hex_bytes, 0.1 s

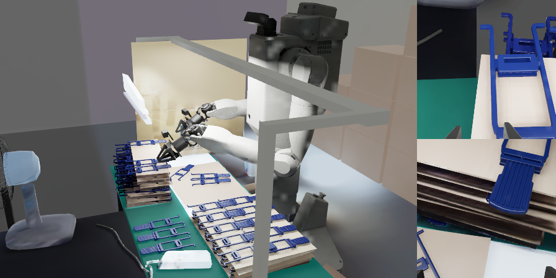R -158 750 2146, -74 51 -43, -52 -4 85, 72. L -226 735 1739, -81 52 -28, -31 1 95, 25. Camera 960, 0 34 94, 100 0 0

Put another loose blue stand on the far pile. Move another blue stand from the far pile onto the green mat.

7AF7C577083A8177D330C8037F1804800800800B95
